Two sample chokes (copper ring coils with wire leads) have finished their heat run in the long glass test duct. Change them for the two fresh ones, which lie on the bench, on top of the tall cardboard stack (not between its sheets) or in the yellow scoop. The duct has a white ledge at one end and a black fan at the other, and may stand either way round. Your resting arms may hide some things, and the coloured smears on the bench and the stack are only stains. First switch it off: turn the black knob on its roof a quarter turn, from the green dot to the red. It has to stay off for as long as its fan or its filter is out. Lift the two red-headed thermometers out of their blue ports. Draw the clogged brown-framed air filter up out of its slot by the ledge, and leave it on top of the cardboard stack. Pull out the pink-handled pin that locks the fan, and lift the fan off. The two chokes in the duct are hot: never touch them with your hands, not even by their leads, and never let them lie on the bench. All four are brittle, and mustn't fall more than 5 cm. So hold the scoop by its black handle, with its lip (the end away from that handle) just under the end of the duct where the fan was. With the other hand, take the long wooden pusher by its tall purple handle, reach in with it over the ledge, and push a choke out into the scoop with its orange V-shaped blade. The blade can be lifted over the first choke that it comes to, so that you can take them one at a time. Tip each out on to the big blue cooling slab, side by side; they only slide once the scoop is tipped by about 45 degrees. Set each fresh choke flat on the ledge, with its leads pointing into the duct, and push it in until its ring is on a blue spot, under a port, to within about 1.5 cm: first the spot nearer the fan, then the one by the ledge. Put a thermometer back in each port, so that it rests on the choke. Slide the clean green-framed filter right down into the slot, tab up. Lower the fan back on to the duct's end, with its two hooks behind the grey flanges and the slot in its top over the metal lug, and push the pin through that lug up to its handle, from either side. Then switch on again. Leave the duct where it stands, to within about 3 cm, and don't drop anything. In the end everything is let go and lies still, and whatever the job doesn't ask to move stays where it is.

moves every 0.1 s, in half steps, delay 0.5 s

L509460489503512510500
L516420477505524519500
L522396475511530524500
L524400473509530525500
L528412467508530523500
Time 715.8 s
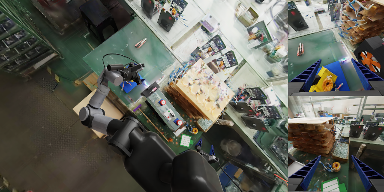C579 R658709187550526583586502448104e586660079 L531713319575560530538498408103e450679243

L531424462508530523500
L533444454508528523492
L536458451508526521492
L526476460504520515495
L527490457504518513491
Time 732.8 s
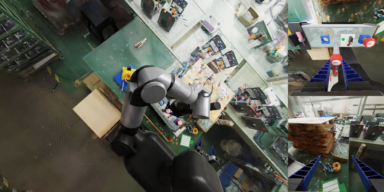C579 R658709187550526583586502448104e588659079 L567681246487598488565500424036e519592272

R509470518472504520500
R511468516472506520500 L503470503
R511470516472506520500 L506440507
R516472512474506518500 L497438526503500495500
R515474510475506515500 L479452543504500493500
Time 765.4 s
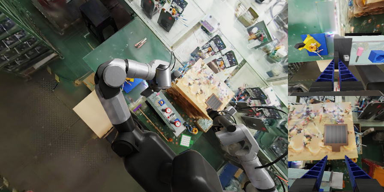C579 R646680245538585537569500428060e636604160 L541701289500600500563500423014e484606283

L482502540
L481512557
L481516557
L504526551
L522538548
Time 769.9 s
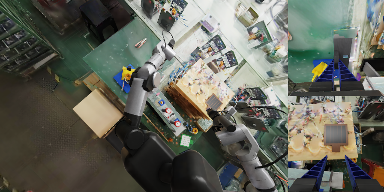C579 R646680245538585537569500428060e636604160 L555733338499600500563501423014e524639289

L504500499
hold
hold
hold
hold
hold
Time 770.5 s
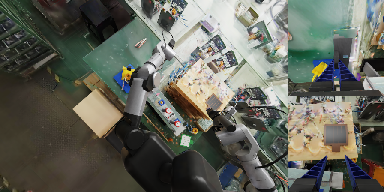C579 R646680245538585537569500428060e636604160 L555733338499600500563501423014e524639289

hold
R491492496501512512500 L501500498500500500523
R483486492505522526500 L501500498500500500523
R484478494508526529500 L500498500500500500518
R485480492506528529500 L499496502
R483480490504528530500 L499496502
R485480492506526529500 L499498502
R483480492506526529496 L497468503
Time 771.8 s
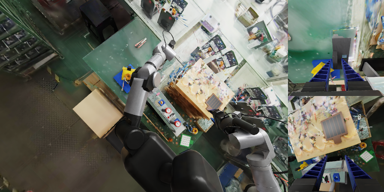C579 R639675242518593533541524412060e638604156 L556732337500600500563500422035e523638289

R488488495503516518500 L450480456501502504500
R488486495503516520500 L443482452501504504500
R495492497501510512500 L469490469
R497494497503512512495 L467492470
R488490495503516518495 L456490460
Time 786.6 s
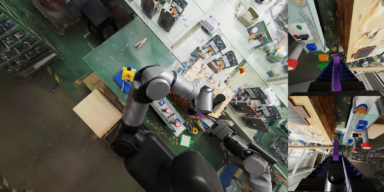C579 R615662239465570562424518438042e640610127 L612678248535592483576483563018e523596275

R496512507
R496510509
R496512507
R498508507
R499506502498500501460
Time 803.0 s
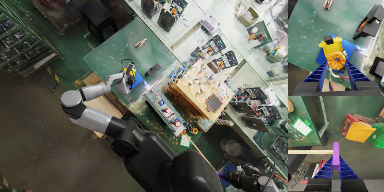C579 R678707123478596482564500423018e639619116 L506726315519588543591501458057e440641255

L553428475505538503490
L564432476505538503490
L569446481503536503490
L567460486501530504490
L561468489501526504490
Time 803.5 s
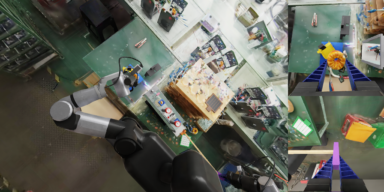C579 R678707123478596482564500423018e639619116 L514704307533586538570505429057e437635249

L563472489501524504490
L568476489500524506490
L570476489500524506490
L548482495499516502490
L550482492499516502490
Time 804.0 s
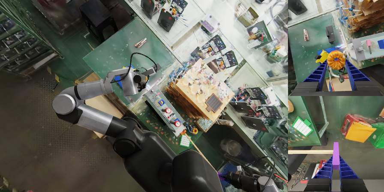C579 R678707123478596482564500423018e639619116 L530691301541587528545508411057e443629259

L559482490499520504490
L572478488499524504490
L548484495499516502490
L550486492498516501490
L561484487499522502490
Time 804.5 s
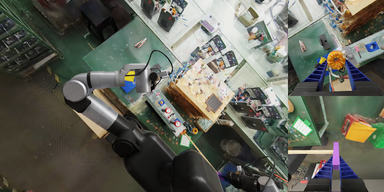C579 R678707123478596482564500423018e639619116 L545686298541589519526509404057e455620271

L570482485499524502490
L549486490498514501490
L549488488498516501490
L562490483498522501490
L573488480498524501490
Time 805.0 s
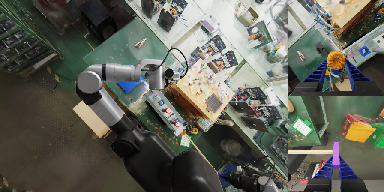C579 R678707123478596482564500423018e639619116 L559682295540591510508508401057e469612279

L546492487498514501490
L546494485498514499490
L560496477497522497490
L572494474495524497490
L546496485498514499490
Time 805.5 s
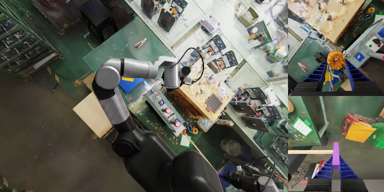C579 R678707123478596482564500423018e639619116 L574679290539592501489506401057e484606282

L545498483498514499490
L559498475497522497490
L571498470495524497490
L545498483495514497490
L543498482497514497490
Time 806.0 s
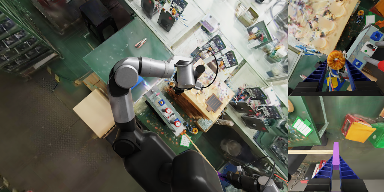C579 R678707123478596482564500423018e639619116 L588678285539592492472504404057e499604284

L556498476497522497490e559506490
L569498466495524497490
L544500488498512499490
L543498484495514497490
L550498480495518497490
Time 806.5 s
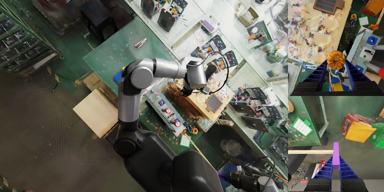C579 R678707123478596482564500423018e639619116 L601678280538591484456502410057e512605283

L553498475495518497490
L543498484498514499490
L532498489498508499490
L519506495
L510514497498502499490
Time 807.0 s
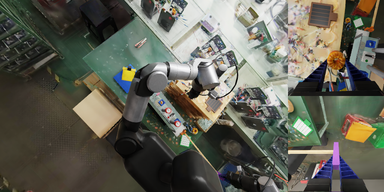C579 R678707123478596482564500423018e639619116 L614678273535590475440501420057e526608281

L507518496e505524509
L507514496e503524510
L505510495
L505508495498502499490
L505508496
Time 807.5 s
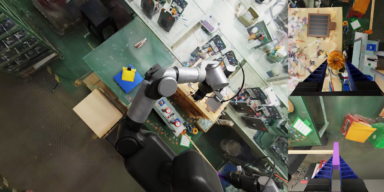C579 R678707123478596482564500423018e639619116 L621680270533590470433500426057e536612278

L505506496
L506506498
L503506497
L503502497
Le501510504
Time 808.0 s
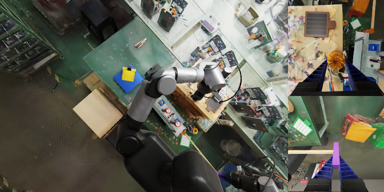C579 R678707123478596482564500423018e639619116 L622683269533589469432499427057e537616279

Le501510504
hold
hold
hold
hold
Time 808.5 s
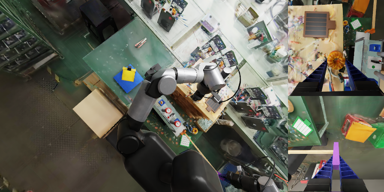C579 R678707123478596482564500423018e639619116 L623684269533589469432500427057e537617279

L502502501
L503506503
L503508503
L503510503
L503510503
L502510501
L502510501
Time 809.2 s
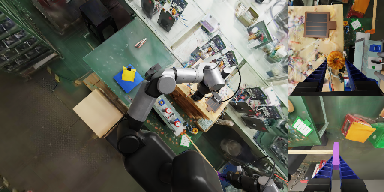C579 R678707123478596482564500423018e639619116 L623685269533589469432500426057e537618279

L501512502
L498512501e500516506
L500500500
hold
hold
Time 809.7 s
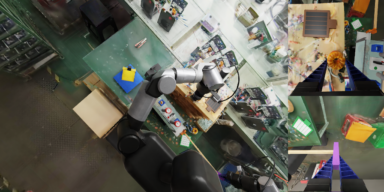C579 R678707123478596482564500423018e639619116 L624687270533589468432499426057e538619279

hold
hold
L500502500500500500526
L500502500500500500526
L500502500500500500519
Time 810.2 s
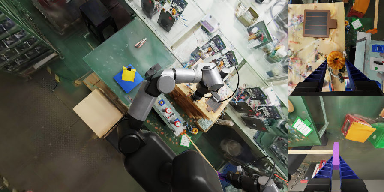C579 R678707123478596482564500423018e639619116 L624687270534589468432500427057e538621280

hold
hold
hold
hold
L487470512
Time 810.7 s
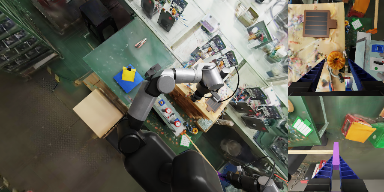C579 R678707123478596482564500423018e639619116 L624687270534589468432500427080e538620280

L475438523
L463436531500492500500
L450458530499484504500
L444472528498484507500
L439484525498482507500
L433494527498478509500
L437500526498478509500
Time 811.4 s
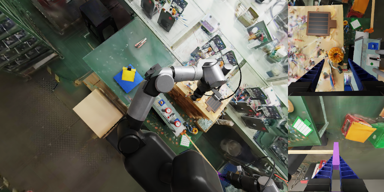C579 R678707123478596482564500423018e639619116 L621680273534589469433499426081e535618281

L439500525498478509500
L435500528498476509500
L437500528498478509500
L435500527496478509500
L433500527497476511500
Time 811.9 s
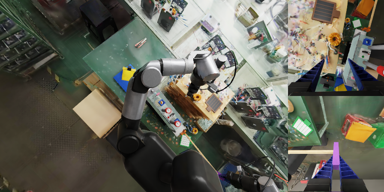C579 R678707123478596482564500423018e639619116 L606674280534590473448494415081e521613285

L435500527498476509500
L437498526498478509500
L433500529496476509500
L437500528496478509500
L435500527496478509500
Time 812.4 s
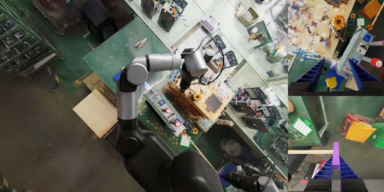C579 R678707123478596482564500423018e639619116 L590674287532592478468488406081e507610287

L433498527498476509500
L435500528498476509500
L437500526496476509500
L433500527497474511500
L435498527498476509500
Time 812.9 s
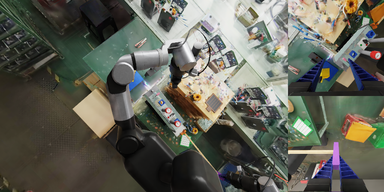C579 R678707123478596482564500423018e639619116 L574674295529594482490484402081e495610286

L437498526498478509500
L433500529496476509500
L437500528496476509500
L437502528496474509500
L435506528496472509500
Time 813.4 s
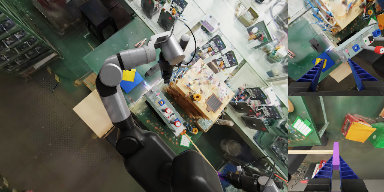C579 R678707123478596482564500423018e639619116 L557673302525596486514482403081e485610285

L441506527496476507500
L443516526496474509500
L440524531497470511500
L455520523496478509500
L458526522496476509493
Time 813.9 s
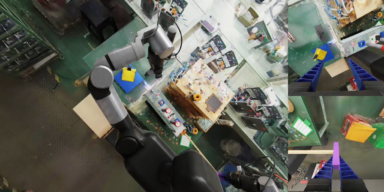C579 R678707123478596482564500423018e639619116 L541674309520597488536481409081e477611282

L453538526495470512493
L462532521496476507500
L469536521496478507494
L466548526496472509494
L470542519496476509500
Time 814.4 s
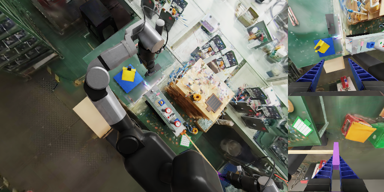C579 R678707123478596482564500423018e639619116 L528678316515598490557483419080e473612281

L474544518496478509493
L473554522496472509494
L474548518496476509500
L474548518496476509493
L475556522494472510493
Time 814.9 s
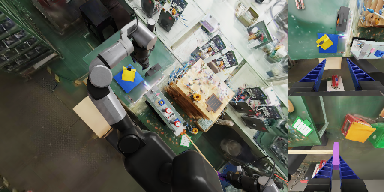C579 R678707123478596482564500423018e639619116 L520688322510599489575486435070e474614282

L474548518494478510500
L474546520496478509493
L475548522496474507494
L472546518496476509500
L482526511500486506500e519506507
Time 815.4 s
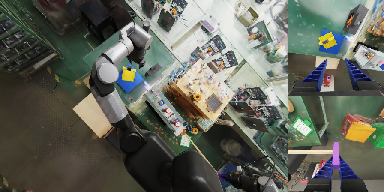C579 R678707123478596482564500423018e639619116 L514700327505599488588490453060e478617285

L488520508499490504493
L487520512499488504493
L486524510499488504500
L488520508499490504500
L490516507499492502500
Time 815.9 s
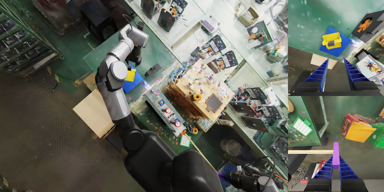C579 R678707123478596482564500423018e639619116 L509711331500599485596495471053e485622289

L491512507499494502500
L491510505499494502500
L494508502
L492508502499496502500
L492508502499496502500
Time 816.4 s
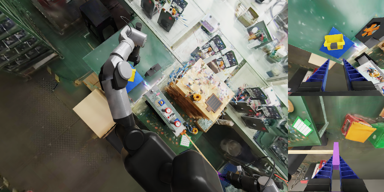C579 R678707123478596482564500423018e639619116 L507716333499599484598498480047e488625290

L492506502
L494504500
hold
hold
hold
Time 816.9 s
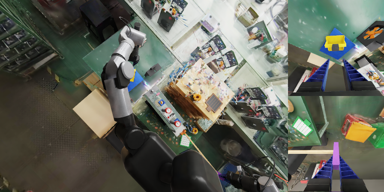C579 R678707123478596482564500423018e639619116 L506719334498599483599499484047e491627291

L498502501501482504500
L500504500500466506500
L501504502500462506500
L499506502502460508500
L497506503502460508500
L501504502500464506500
L499504502500462506500
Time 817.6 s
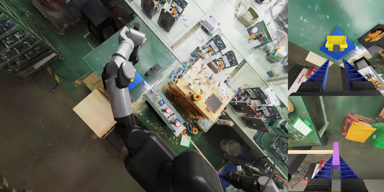C579 R678707123478596482564500423018e639619116 L505720335498599483600501494047e491628291

L497506503502460506500
L497506503502462508500
L498506501500462508500
L502504501502462506500
L501504504502462506500
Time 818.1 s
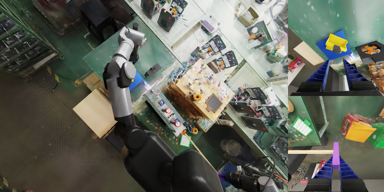C579 R678707123478596482564500423018e639619116 L505721335498598483595508530047e492629291

L501504502500462506500
L499506504502462508500
L497506503502462508500
L501504502502462506500
L501504502502462506500
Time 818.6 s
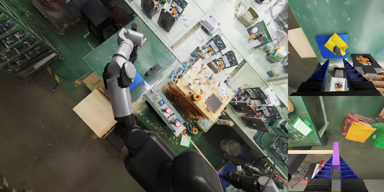C579 R678707123478596482564500423018e639619116 L505723335498599483578513562047e492629291

L501504502500462506500
L501504502500462506500
L499504502502462508500
L499514502502468506500
L500522500501474504500
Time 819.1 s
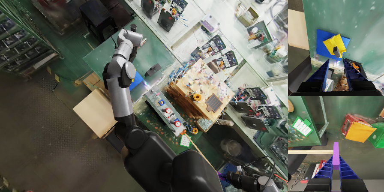C579 R678707123478596482564500423018e639619116 L505724336497599483550516585047e492629291

L497532497501484504500
L498534492
L500530492
L499516496
L499514498
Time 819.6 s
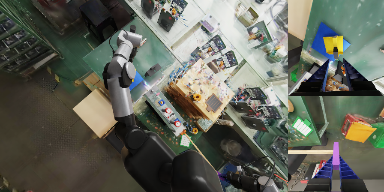C579 R678707123478596482564500423018e639619116 L506727336498599483518517597047e492630292

L502514499
L501514498
L504510499
L504510499
L504510499
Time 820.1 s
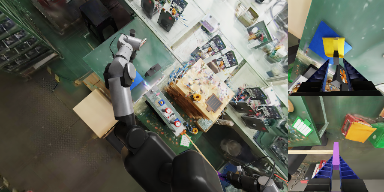C579 R678707123478596482564500423018e639619116 L505733335497599483514517598047e493632292

L502510499
L502508499
L504504499499502498460
L502502501499500498460
L502500501500500500468
